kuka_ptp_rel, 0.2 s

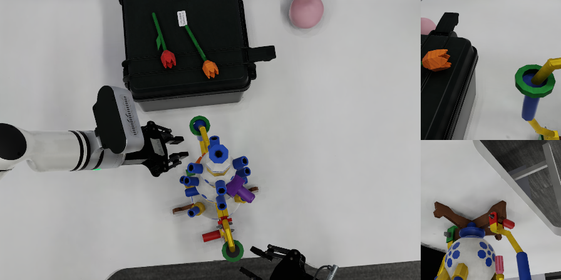R joints -38 107 -125 -102 86 37 82, 189 -43 155, 47 72 -51, -85 53 -3, 30. L joints -43 -98 134 40 -120 -45 95, 392 74 97, 18 -67 -72, -97 -26 0, 24. Camera 160 27 977, 27 -1 -96, -5 -100 0

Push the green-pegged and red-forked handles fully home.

R: PTP_REL {A1 2.27, A2 3.38, A3 -0.08, A4 5.83, A5 1.11, A6 -0.77, A7 -3.43}
R: GRIP(29.4)
L: PTP_REL {A1 -2.72, A2 0.33, A3 -0.78, A4 -1.05, A5 -0.74, A6 -2.29, A7 -0.29}
L: GRIP(24.6)
